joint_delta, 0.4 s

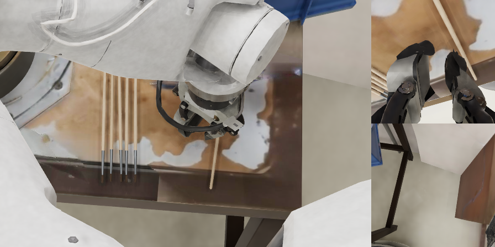R joints -67 -41 79 -135 -50 30 75, 455 -237 298, 81 13 -57, 17 -99 1, 120. L joints 1 -54 26 -102 -7 33 -53, 338 151 32, 0 0 -100, -52 -85 0, 11. Camera -16 200 845, 40 -3 -92, 7 -100 6

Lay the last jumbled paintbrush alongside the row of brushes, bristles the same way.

L552500442500447627525499
